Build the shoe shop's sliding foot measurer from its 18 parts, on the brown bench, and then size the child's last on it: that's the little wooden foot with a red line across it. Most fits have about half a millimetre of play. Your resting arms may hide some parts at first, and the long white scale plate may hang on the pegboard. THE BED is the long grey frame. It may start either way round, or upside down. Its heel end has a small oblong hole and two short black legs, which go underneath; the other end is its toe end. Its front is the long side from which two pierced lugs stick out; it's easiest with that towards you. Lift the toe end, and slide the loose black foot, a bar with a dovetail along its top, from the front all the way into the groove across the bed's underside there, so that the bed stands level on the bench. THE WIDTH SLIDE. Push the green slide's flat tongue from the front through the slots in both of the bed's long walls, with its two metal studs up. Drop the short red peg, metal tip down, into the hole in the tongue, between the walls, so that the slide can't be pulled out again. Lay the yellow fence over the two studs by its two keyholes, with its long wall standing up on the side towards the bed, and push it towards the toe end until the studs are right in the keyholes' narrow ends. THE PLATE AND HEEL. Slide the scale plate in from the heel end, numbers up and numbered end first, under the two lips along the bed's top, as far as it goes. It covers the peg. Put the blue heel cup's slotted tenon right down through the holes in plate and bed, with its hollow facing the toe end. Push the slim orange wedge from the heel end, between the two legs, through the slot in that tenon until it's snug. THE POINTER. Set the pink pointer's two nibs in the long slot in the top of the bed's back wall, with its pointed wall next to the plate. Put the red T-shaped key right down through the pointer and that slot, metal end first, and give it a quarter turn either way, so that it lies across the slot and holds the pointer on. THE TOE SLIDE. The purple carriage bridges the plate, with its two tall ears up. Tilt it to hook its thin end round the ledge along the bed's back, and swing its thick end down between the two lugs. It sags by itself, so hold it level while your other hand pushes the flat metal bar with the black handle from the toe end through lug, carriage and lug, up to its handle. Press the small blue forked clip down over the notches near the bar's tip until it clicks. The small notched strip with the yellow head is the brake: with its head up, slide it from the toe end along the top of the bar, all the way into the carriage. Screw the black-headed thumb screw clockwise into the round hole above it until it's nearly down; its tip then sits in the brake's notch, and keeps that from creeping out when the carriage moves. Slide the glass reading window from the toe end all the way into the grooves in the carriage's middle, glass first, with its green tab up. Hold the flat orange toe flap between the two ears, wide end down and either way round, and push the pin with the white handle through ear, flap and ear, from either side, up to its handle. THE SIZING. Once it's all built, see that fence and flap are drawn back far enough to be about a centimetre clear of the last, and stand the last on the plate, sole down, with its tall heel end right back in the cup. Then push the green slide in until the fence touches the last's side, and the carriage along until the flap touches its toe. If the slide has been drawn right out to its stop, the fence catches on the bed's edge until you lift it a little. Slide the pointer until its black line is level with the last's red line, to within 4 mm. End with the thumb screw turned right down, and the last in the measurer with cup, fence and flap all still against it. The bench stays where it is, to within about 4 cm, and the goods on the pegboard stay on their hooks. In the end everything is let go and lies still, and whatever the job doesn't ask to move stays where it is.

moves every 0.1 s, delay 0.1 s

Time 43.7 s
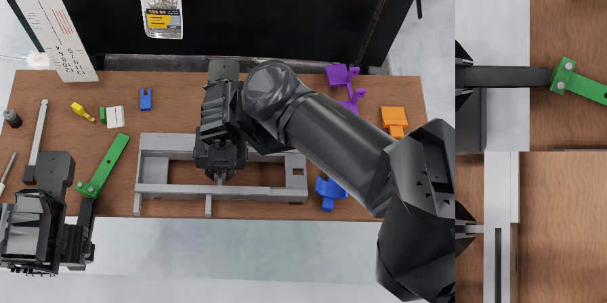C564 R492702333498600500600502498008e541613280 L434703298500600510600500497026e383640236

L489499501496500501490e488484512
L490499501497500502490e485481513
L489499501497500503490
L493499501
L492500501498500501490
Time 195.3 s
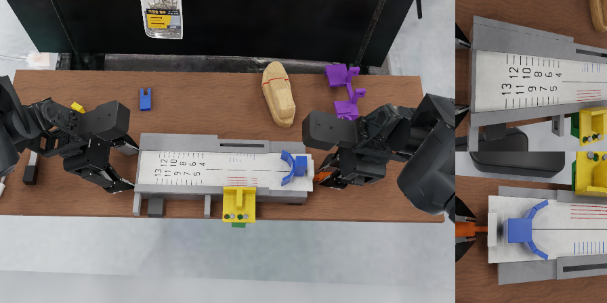C564 R539704332464593502502499600016e588624256 L454704336557582499498500400062e389610275

R493500500
R493500500
R493499499
R494499499
R493499500
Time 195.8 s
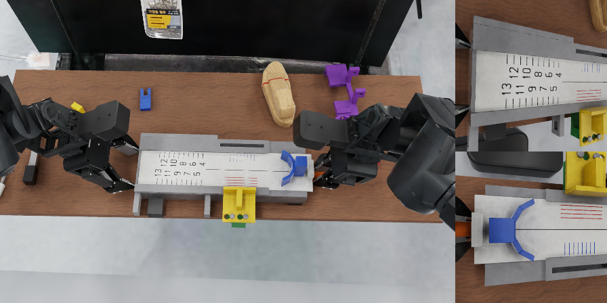C564 R536704332464593502502499600016e587625257 L454704336557582499498500400062e389610275

R493499500
R495499500
R496499499
R496499499
R496500499
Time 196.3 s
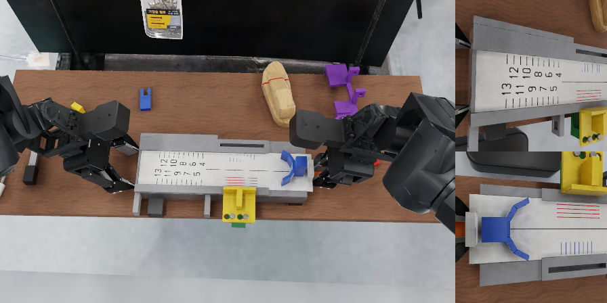C564 R535704332464593502503499600016e586625257 L454704336557582499498500400062e389610275

R496500499
R496499499
R496499499
R496500499
R496500499
R496499499
R496499499
R496500499
R496500499
R497500499
R498500499
R498500499500500501514
R498500499500500501513
R498500499500500501511
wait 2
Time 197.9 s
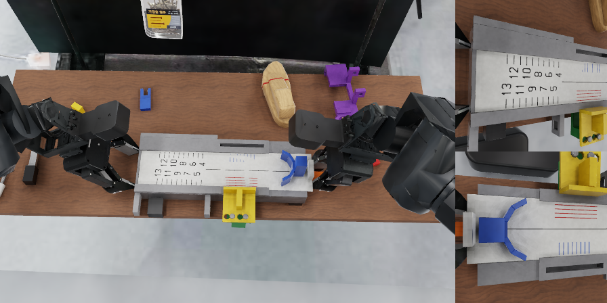C564 R534704332464593502502499600027e587624257 L454704336557582499498500400062e389610275

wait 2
R512488500
R523475500
R524478504500508499500
R516486506499515499500
R509493503498517499500
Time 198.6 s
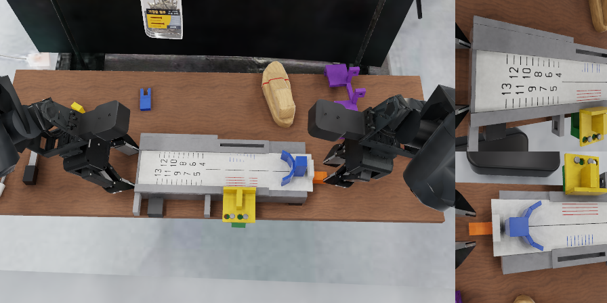C564 R541697332464593504510500599028e591622255 L454704336557582499498500400062e389610275

R509496502498518499500
R509497502498518500500
R509497503498519500500
R508497504497519500500
R507497503497518500500
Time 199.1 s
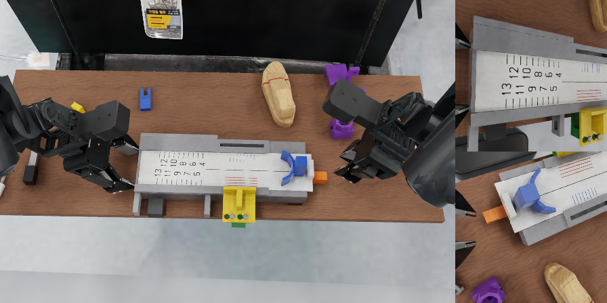C564 R546695334468594512543503590028e591623254 L454704336557582499498500400062e389610275

R508498504498518500500
R508498504498519500500
R508498504498519501500
R508498504498519501500
R510499504497519500505
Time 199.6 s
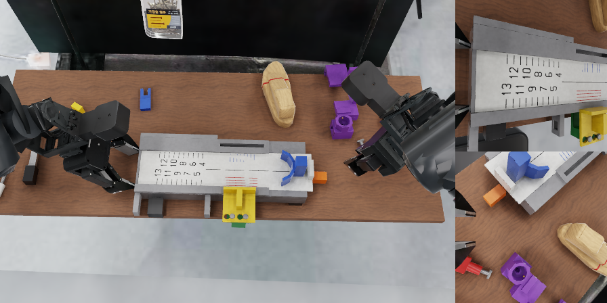C564 R552694336474595519572506570028e587627254 L454704336557582499498500400062e389610275

R508499504497519501505
R508498505497519501505
R508499504497519501500
R508499505498519501500
R513496507498519500500
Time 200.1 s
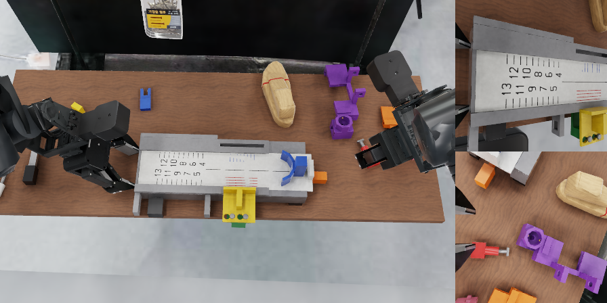C564 R556694338481596522591508541033e581630257 L454704336557582499498500400062e389610275

R518494508498521500500
R519494509498521500500
R513497507497520501500
R510498506497519501500
R509498506498519501505
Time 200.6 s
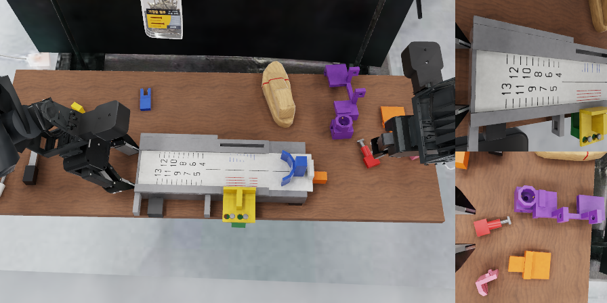C564 R565692341491597524600508506034e580628260 L454704336557582499498500400062e389610275

R508499505498519501505
R506501503497519502500e493503501
R506501503497519502500e498501500
R513502502496519499500
R510501503497519501500
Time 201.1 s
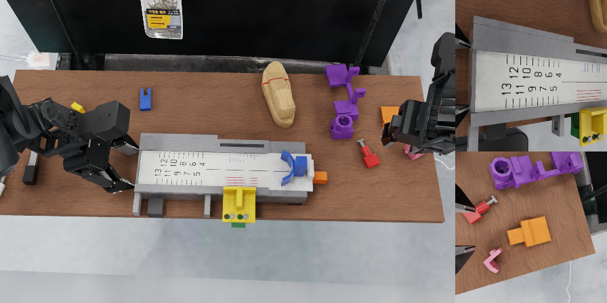C564 R571691343500598522595507471038e575630261 L454704336557582499498500400062e389610275

R506502504498519502500
R508502503498519501500e499503498
R507502503497518501500e500502498
R512503501496518498500
R509502503497518499500
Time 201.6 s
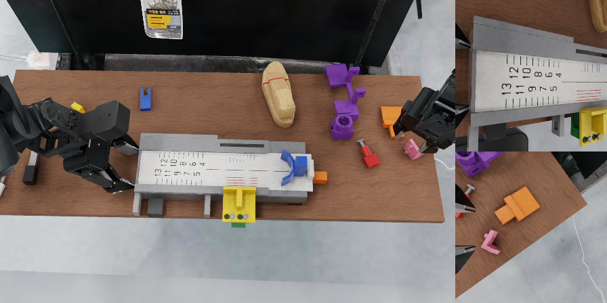C564 R576691345506598516579505439038e572632261 L454704336557582499498500400062e389610275

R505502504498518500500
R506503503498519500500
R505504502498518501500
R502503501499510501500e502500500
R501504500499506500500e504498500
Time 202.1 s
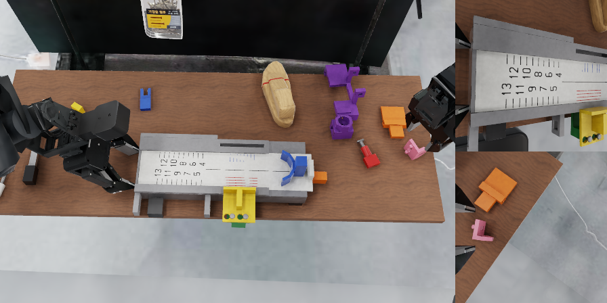C564 R580692347510599510555503417038e569633261 L454704336557582499498500400062e389610275

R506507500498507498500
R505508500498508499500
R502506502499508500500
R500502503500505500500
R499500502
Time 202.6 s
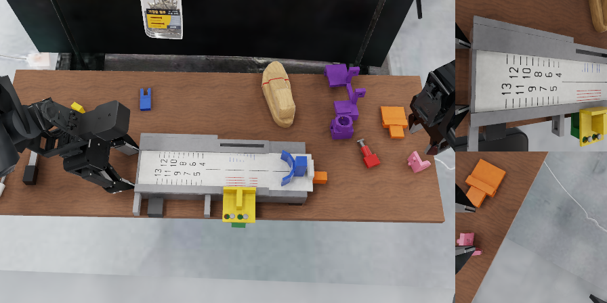C564 R582695347512599506543500410038e569633262 L454704336557582499498500400062e389610275

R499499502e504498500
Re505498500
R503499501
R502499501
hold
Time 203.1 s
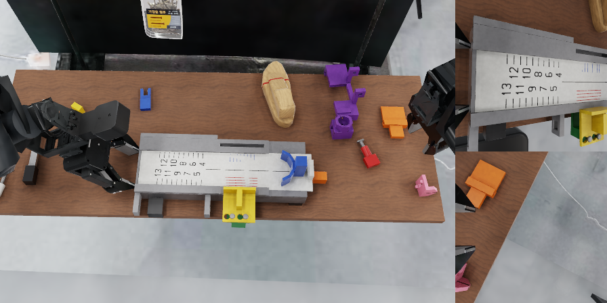C564 R582695347512599506543500410038e571632261 L454704336557582499498500400062e389610275

hold
R503496490499507503500
R505492479498513505500
R510496471498513503506
R516501467496510500506
R513503473497507500500
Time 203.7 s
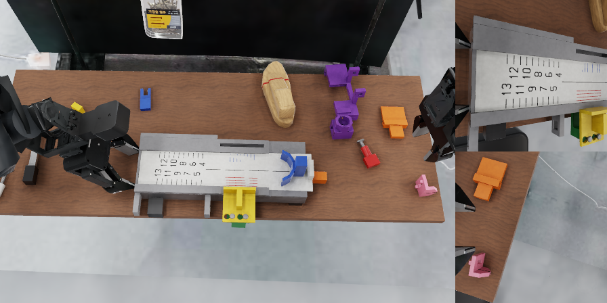C564 R581691340504600504526503403041e582632254 L454704336557582499498500400062e389610275

R507500483499505500500
R504504487499504501500
R503507489498504501500
R503507491499504501500e511493495
R502505493499504501500e513490496
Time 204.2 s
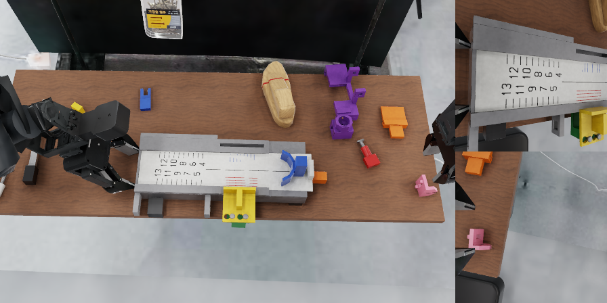C564 R583693333501600501516501401043e590631247 L454704336557582499498500400062e389610275

R506504494499503499500
R503503496500503500500
R501504494500503501500
R501504495e509492497
R501502498e509491500
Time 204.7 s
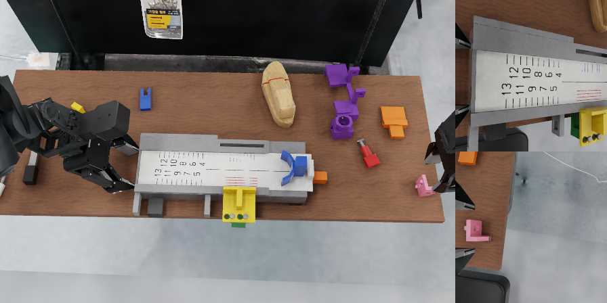C564 R584695330499600500510500401043e593629245 L454704336557582499498500400062e389610275

R504498500
R501498502
hold
hold
R501509501
R501519501
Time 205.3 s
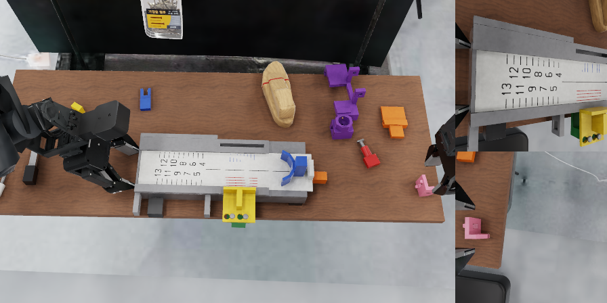C564 R585696329500600501510501400043e595627245 L454704336557582499498500400062e389610275

R499515499
R498513499
R499515499e500496504
R499512498e502494504
R503507500
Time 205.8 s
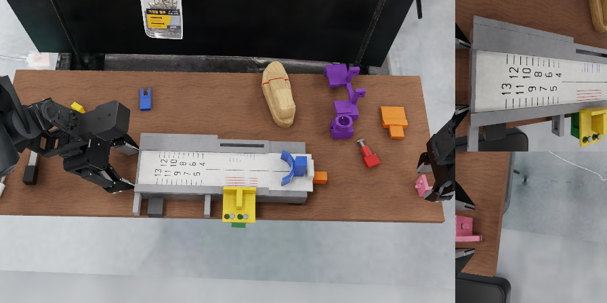C564 R584704329499600500510500401043e593628246 L454704336557582499498500400062e389610275

R503507502
R500507501
R499503501500500501460
R499501501500500500460
R500500501500501500470
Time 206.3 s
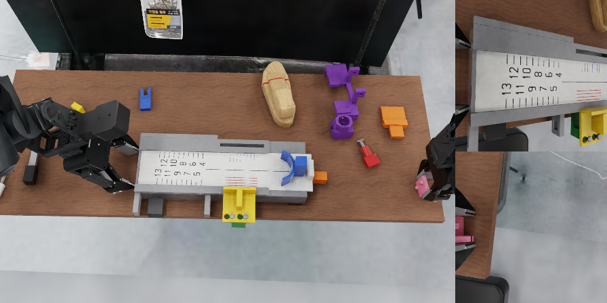C564 R585707329500600500510500400030e593628247 L454704336557582499498500400062e389610275

R499500501500500500472
R499500500500500500472
R499500500500500500472
R499494500
R499488500
R501490501e507492500
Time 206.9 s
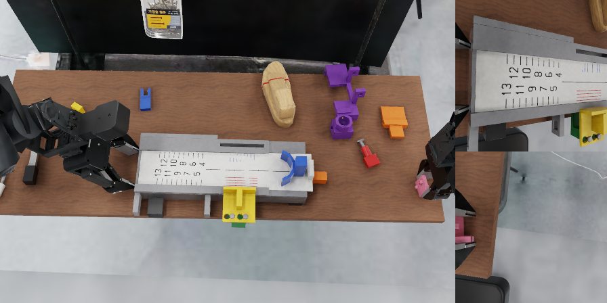C564 R584705329500600500510500400028e593627247 L454704336557582499498500400062e389610275

R501496501e505493501
R502498501
hold
hold
hold
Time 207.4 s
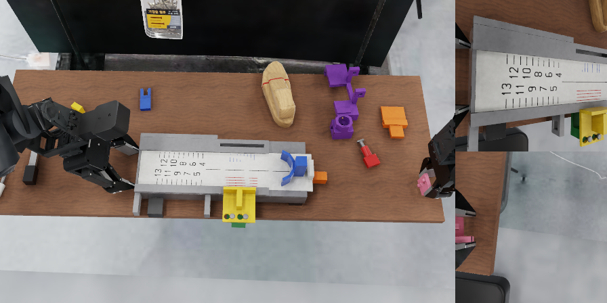C564 R585704329500600500509500400028e595626247 L454704336557582499498500400062e389610275

hold
R499498501504497493490
R498497500507494487490
R494500496507493485490
R494502495507493485490
R491502495507492485490
R492503495507493485490
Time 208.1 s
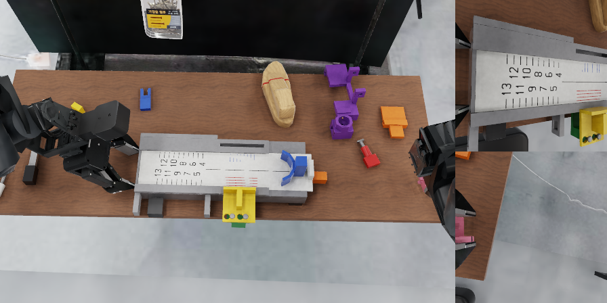C564 R584702330524596514520509402028e596627244 L454704336557582499498500400062e389610275

R491504494506493485490
R489504495506493485490e495503502
R488504495507493485490e494504503
R489501498507492484490
R488502497507492485490
